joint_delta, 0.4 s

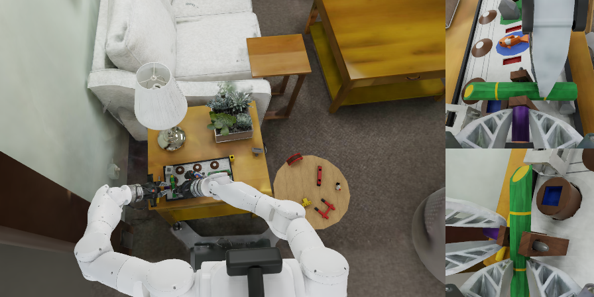R joints -47 -92 14 -51 96 28 -7, 407 263 62, 15 73 -67, 26 -68 -68, 15. L joints 47 -27 -7 -57 -25 -37 -39, 430 301 72, 30 -64 -71, -94 -8 -32, 13. Camera 17 59 1433, 40 -2 -92, -7 -100 -1

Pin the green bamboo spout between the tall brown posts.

R500500500500500500500487 L500501500497502504501487
